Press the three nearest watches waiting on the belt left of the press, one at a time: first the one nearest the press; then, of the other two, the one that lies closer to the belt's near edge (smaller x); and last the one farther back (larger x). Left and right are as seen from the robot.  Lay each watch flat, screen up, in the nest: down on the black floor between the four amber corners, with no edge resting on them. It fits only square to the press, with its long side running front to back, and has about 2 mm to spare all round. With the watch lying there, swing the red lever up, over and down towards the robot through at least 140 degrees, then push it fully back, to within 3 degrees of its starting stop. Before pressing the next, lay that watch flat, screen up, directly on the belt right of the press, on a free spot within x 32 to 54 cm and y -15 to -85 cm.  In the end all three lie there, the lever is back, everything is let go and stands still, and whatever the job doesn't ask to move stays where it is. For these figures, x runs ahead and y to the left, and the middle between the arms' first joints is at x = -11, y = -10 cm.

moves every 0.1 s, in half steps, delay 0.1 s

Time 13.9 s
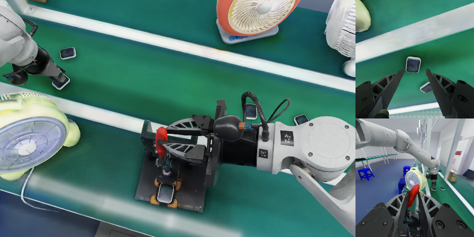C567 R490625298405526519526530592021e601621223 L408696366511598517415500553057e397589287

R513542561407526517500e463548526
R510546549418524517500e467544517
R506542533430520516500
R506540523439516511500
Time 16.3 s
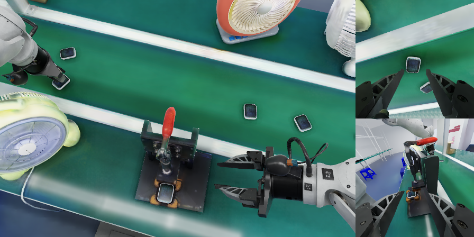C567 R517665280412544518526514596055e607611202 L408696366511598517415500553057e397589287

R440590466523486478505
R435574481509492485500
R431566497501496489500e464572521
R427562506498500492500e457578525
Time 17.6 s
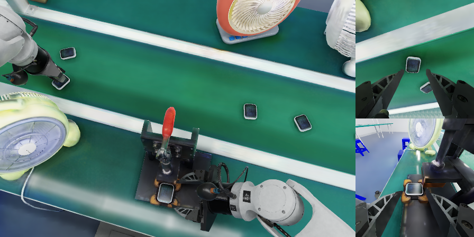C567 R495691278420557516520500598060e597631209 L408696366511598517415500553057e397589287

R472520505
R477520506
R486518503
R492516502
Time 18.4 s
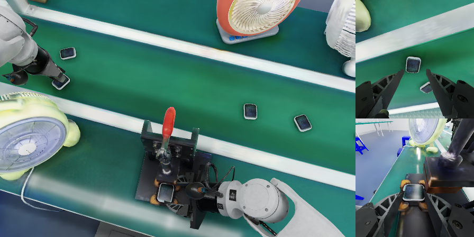C567 R490696279420558516519500598046e593635211 L408696366511598517415500553057e397590287

R498500500500500500491
R500500500500500500491
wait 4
R500492500 L501506498502518500500
R500486500 L503512497502534500500
R500482500 L495516497499522502500
R502482501 L496518499
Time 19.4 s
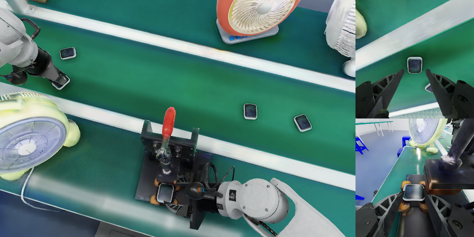C567 R490695279420558516519500598046e594634211 L409697365514598516424500565057e398590288

R526480497 L498524499
R552480493 L498526499
R585482493500506500490 L496520499
R601482491500510500490 L496514499
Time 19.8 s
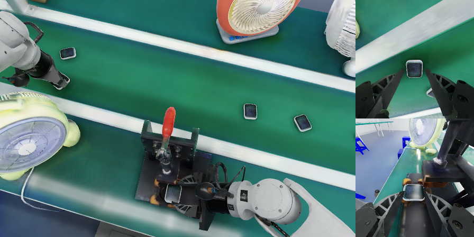C567 R499691278420557517520500598046e599628207 L409702365513598515424500565057e400592290

R625490505500516500490 L496506501502498500468
R635494519500522500490 L499502502502498500468
R635508552500528498490e515466469 L498500500500500500479
R621512579500530498490e501496487 L498502500500500500489
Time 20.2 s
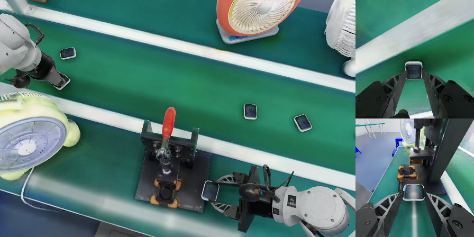C567 R525689282423557528534500594046e605618201 L409702365514598516424500565037e400593290

R608512601500530498490 L498500500500500500489
R600512611501530498490 L498500500500500500489
R597510616502528500490
R599510613500528500490
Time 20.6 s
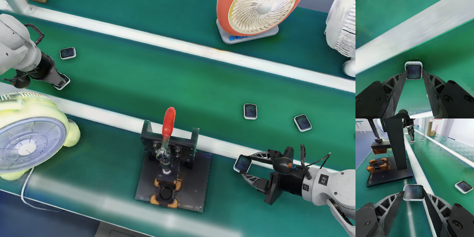C567 R545692302430558542552500585046e603621204 L409702365514598516424500565037e400593290

R593510608500528500490
R585510600502526500490e472542546
R561524571502514500490e470540543
R538536546500506502490
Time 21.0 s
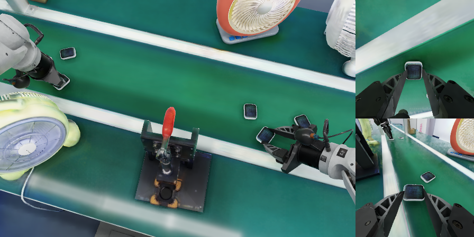C567 R561696321438558553565500576046e599627212 L409702365514598516424500565037e400593290

R520536522
R509530510
R502516501500500500520
R500504500500500500520
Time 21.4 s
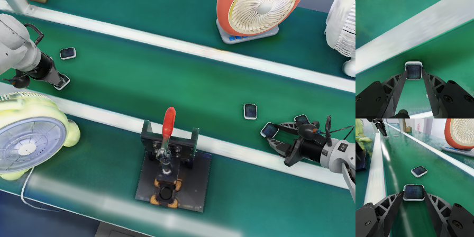C567 R564702324438558553565500576049e596631216 L409702365514598516424500565037e400593290

R500500500500500500514
hold
hold
hold
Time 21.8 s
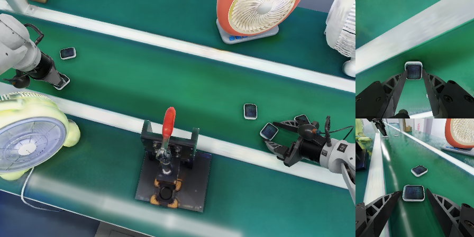C567 R564702324438558553565500576064e596630216 L409702365514598516424500565037e400592289

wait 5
R505476495 L502478500
R512454489 L504454499
R485430483492500508500 L546454495499494502490
R453420479482500519500 L588466488495488505490
R418406477474500527493 L632478475492490502490
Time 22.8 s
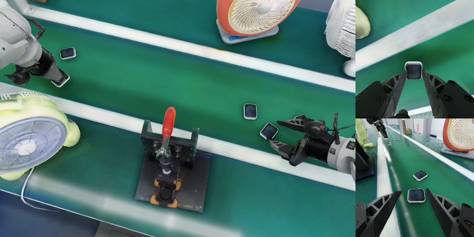C567 R560690321435557549565510575064e599627213 L416696363510599514421499561037e399589289

R405402477467500531493 L641486469493488504490
R395396477467498533491 L630492436493484504490
R400394480467500533495e490514509 L618494410492480502490
R398396478467500533493e483522513 L595496387492478502490
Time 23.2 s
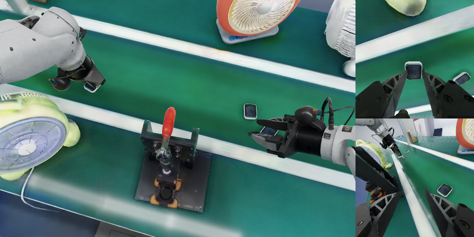C567 R538668315421551534559548565053e599627214 L444693350505599511412499547036e399588289

R397396477467500533495 L585496379492478502490
R399398476467500533493 L564496368494478500490
R397396477467500533495 L546496363500480500490
R401400476469500533493e520466530 L517496355504482499490
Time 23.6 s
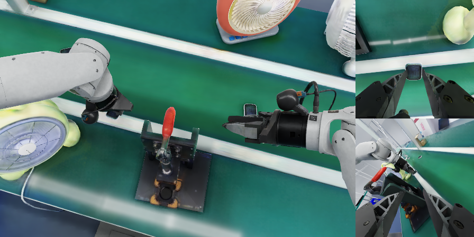C567 R518647311410536525544575549044e597629218 L457692325503599511405499532036e394589283

R404406473466498529495e523462533 L501498349505486497490
R419426475471498524500 L497500350505484497490
R439446480480498518500 L507500348505482497490
R470474489492498508500e514474515 L546500363504490499490
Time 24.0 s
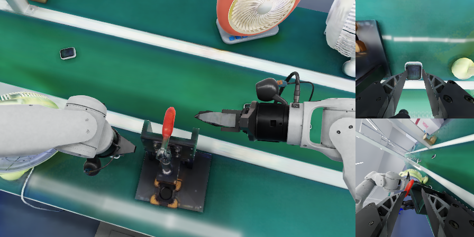C567 R504634307405526519531588535041e599625222 L459691298503598519402500519036e391592280

R491492498e521464509 L578500375502498500490
L604502404502506500490e588562585
L610504421500508498490e610572586
Re514474505 L601508450497506497490
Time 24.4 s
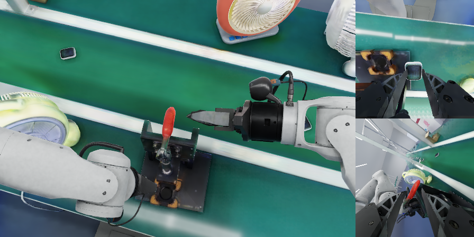C567 R504634307405526519531588535041e601622223 L478691281504598521402500519036e403600289

Re516468506 L584512473
L566512492
L558510494
L530506497e549498521
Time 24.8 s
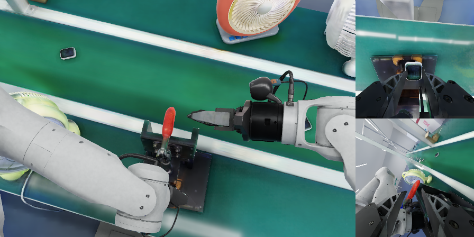C567 R504634307405526519531588535041e602619224 L490693279505598520402500520036e416605297

Re509480504 L510502498e524488514
Re509480504
hold
hold
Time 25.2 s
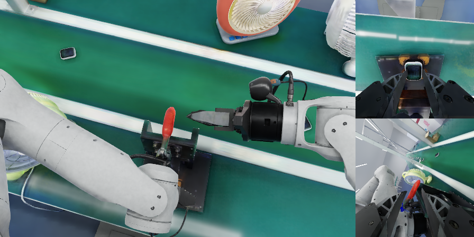C567 R504634307405526518531588535041e603618224 L491693279505598520402501520036e420605299

hold
hold
hold
hold
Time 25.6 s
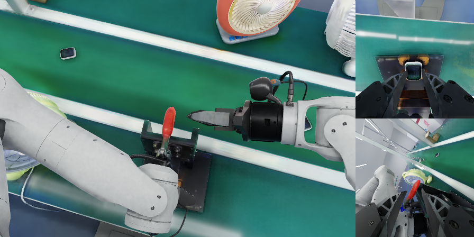C567 R504634307405526518531588535041e603617224 L491693279504598520402500520036e421605299

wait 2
L500502502
L501504504500498502490
L500508502e517488510
L500510500e517484510
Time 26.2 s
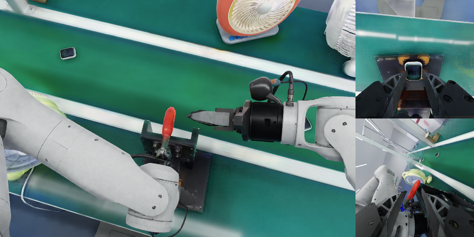C567 R504634307405526518531588535041e603617224 L491694279503598520402500519036e421605299

L501512504
L500514502
L500510500
L500504498e505492503
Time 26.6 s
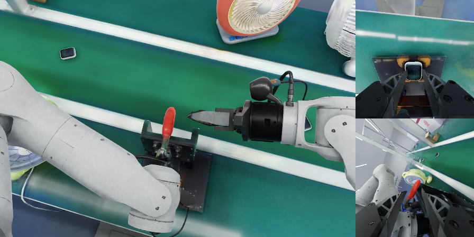C567 R504634307405526518531588535041e603617224 L491697279503598520402499519036e424603301

Le505490503
hold
hold
hold
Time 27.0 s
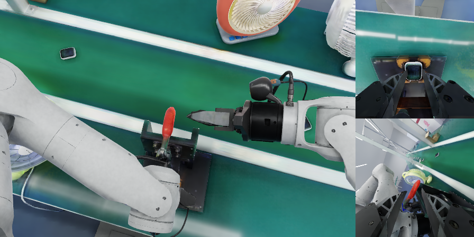C567 R504634307405526518531588535041e603617224 L491697279503598520402499519037e424603301

R486508501 L500500500500500498516
R470516505 L500500500500500498516
R456520505 L498500500500500500512
R454522505e487506530 Le512484507
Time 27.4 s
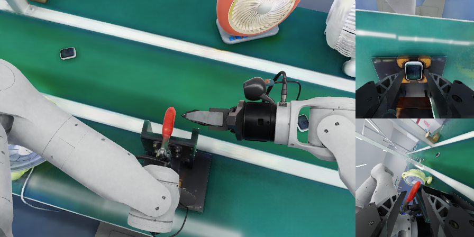C567 R498636308405526519531588535041e601619227 L491697279504598520402500519051e424601301

R458518506e491500529 L500490500e513476509
R465512507 L503480503
R481506505500498500480 L487474499
R494504501500498500480 L472470495502500500500
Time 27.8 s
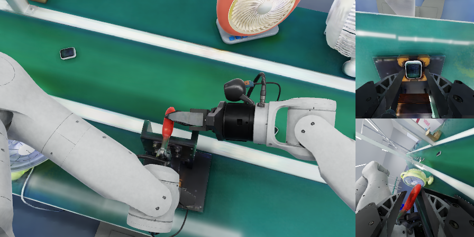C567 R492638308405526518530588535032e600619230 L490694279504598520402500520051e422598301

R500504502500500498488 L427480506e429456479
Re506484507 L389492518504500499500e382448449
R497488497518496498500e509480504 L372498547
R498476492535490493500 L376500562498494500500
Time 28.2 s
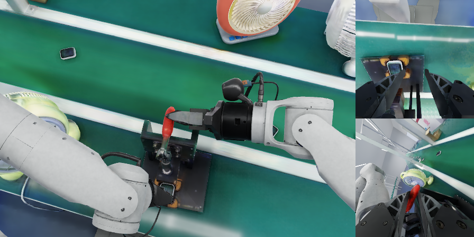C567 R492637308405526518532584544021e601618231 L469692284505598521403500523051e403590290

R497466486547486490500 L398498596498488500500
R496462483553486491500 L418498618500484500500
R493456473565482488500 L456498635502482500500
R493454463577478485500 L484500640502480500500e515500517
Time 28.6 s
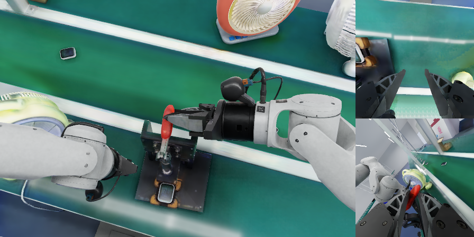C567 R491630304405527519531554578022e603614228 L456692306502598520401499514051e391585281

R489454447589474484500 L504498647504482499500e533504539
R488458435599472483500e515490463 L506502639501482498500
R485474423604470480500e515494453 L495502635502484500500
R483488418607470481500 L485502636504482499500
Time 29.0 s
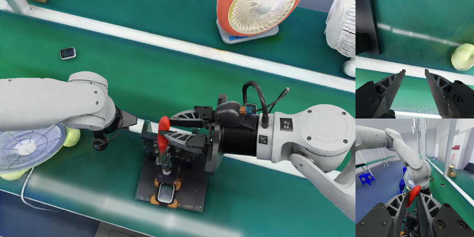C567 R489623294405526519518492598022e606611223 L455692331500598521400499504051e396585286

R484506420604470480500 L470504633506482499500
R484520421600470481500 L459504632506482500500
R488532435589474484500 L452504628506480500500e533524525
R490538445577476485500e500510461 L452502628506480500500e537530526
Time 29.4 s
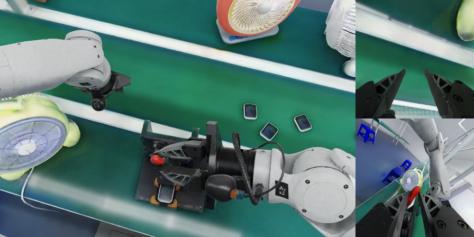C567 R487626279405526519493425566022e608610214 L447693357497597525400499492051e404587292

R492540459565480488500e496518468 L439506619506480499500
R493536471555484490500 L431504612508482500500
R495532479546486493500 L409498595513484501510
R498528482540488494500 L395494580517486502510
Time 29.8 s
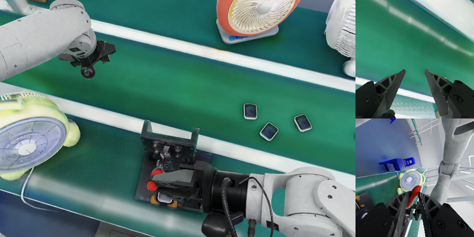C567 R485634273405526519478405522022e608612208 L430693382493595531402500479057e410592296

R499516490520494497500 L383494567517486504512
R499506494 L381496559516488504507
L419512537509492502505
L457528519504494501500e515536502
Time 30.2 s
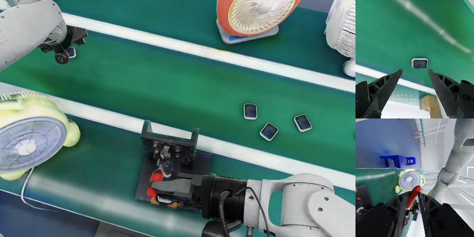C567 R485636272405526519477404516022e607612207 L410693392488591539404499472067e411596296

L491524506e511526501
L500510502
L505500503
L505498505
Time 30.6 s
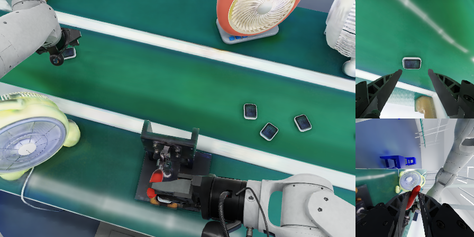C567 R485636272405526518477404517021e607612207 L409696392488591539404499472067e412598297

L505498505
L505498503
L505498503
hold
hold
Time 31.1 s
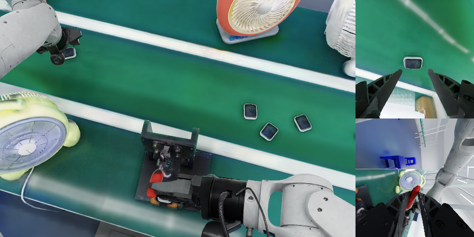C567 R485636272405526518477404517021e607612208 L410696392488591539404500472067e413599297

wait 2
R501488506483504504500 L501512498494506500500
R502476510465508507500 L503524495489510497500
R505470521454514507500 L499530494492506500500
R507466529451516508500 L497530497
